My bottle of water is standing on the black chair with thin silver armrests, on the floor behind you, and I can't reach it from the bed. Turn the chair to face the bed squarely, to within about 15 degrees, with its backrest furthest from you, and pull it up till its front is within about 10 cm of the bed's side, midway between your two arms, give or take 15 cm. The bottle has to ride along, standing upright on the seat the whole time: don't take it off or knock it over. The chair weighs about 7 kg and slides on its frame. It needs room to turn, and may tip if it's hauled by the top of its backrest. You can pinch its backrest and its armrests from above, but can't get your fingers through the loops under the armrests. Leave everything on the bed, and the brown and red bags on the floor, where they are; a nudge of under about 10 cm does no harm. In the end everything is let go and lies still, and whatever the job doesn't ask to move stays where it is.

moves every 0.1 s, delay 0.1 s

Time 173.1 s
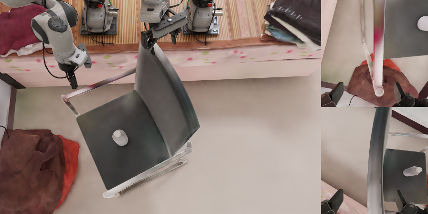C575 R503741370513591462414491450089e480743495 L396809364487595473542480411089e334751479

R494498494e502495502 L500500487
R495498494e502495502 L501500489
R495499495 L500500489
R495499497 L500501491
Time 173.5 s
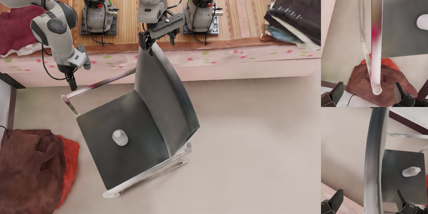C575 R502740369513591460414491450089e480743495 L396809362487595472543480412089e335750478

R496499498 L499501494
R497498499 L500500497
R498499500
hold
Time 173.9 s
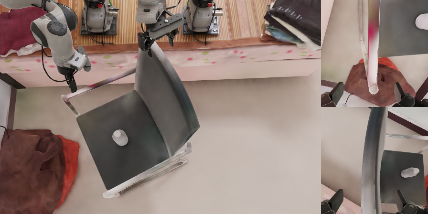C575 R501740368513591460414490450089e480743495 L396809361487595472544480412089e335750477

hold
hold
hold
hold
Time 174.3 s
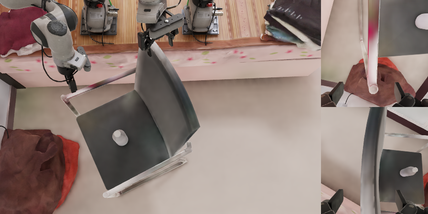C575 R501740368511591460414489451089e480742495 L396809361487595472544480412089e335750477

hold
R502505498 L500505499
R504511496 L500511497
R507522491 L500522493500501500500
R509532488 L501531489
R511539485499501501500 L501537487
R512542485e495514502 L501538486500503499500
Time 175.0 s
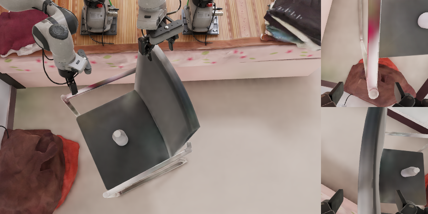C575 R501747365511592461414489450089e480743495 L395817359486595472545481413089e335751475

R512538487498501499487e495514504 L501534487500503499487e502508486
R511534490498501498487 L501530488500504498487e502507488
R508524493499502499476 L501522491499504498475
R508517495498502499486 L500516493499504499485
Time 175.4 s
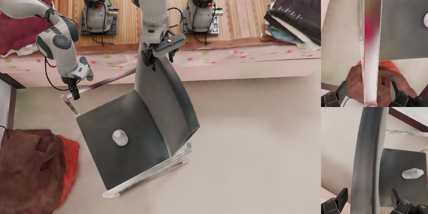C575 R502758361510592462414489450076e479744495 L395827356486595472545481413076e335753473

R509510497498502499460 L501509495499504499460
R509506499498502498460e499505504 L502505496499503499460
R508504500498501498460e499503505 L502503497499503499460
R509505501499501498460 L502503497499503499460
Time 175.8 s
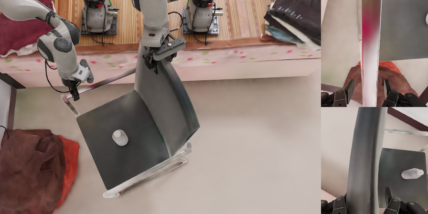C575 R502760359509591460413488451054e479744495 L394829355486595472544481412047e335754472

R510505501500500498460 L502503498499503499460
R510506501500500498460 L502503498500503499463
R510506501500500498460 L501504500500504499468
R510506501500500497460 L501504500500504499470
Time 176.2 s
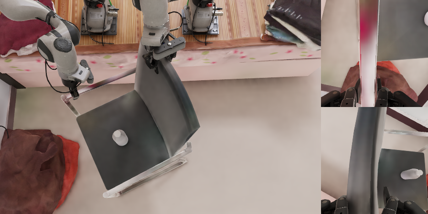C575 R502760359509591460413487452051e479744496 L394829354486595472545480413029e335754471

R510506501 L501504500500504499471
R510506501 L501504500500503499471
R510506501 L501504500
R510506501 L501504500
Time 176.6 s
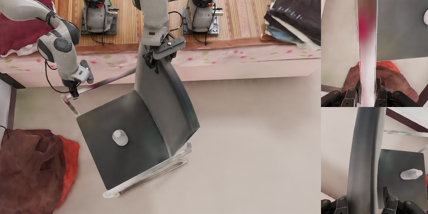C575 R502760359509591459413487452051e479744497 L394829354486595472543480412028e335754471

R510506501 L501504500
R510506501 L501504500
R510506501 L501504500
R510506501 L501504500
R510506501 L501504500
R504501493499501499490 L500499508501502500490
R499496486497502500490 L499494515501503501490
R500494477495505500490 L501491525502505501490
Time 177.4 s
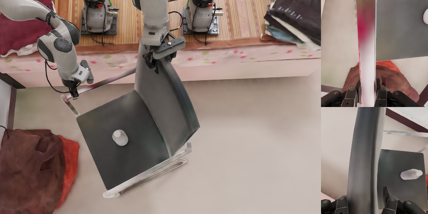C575 R502760359509591459413487452051e479744497 L394829354486595471542480411028e336754471

R501492468493507500490 L502488536503507501490
R504492461492511500490 L508487547504509500490
R507491454491513499490 L513486558505511500490
R500500500500500500490 L500500500500500500490
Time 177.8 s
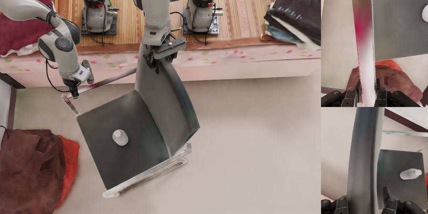C575 R503760359507590457411487456051e480744497 L395828357485595473535479409028e336753472

R500500500500500500490 L500500500500500500490
R495500506 L495500492
R495500506 L495500492
R495500506 L495500493
R502499498500501500490 L504492507500502500490
R509498490499504499490 L513485521500506499490
R519496480498508499490 L523486534501510497490
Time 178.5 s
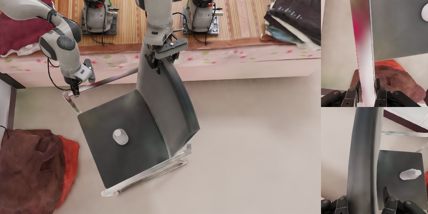C575 R504760358507590457410486458051e480742497 L396828357485595473532479408028e336753472

R529495470497513499490 L534487546501512496490
R535494459496517498490 L546488556502514494490
R538492449494519498490 L554489562502515493490
R535491441492521498490 L559490565502516492490
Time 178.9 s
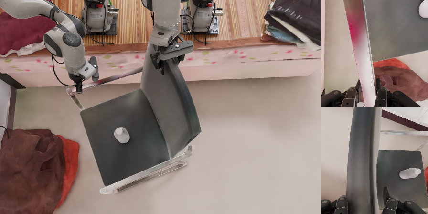C575 R512760356502590457406487469052e481739495 L404828365485596475519478404028e336752472

R528490436491522498490 L560490565503517492490
R500500500500500500490 L500500500500500500490
R500500500500500500490 L500500500500500500490
R497500506
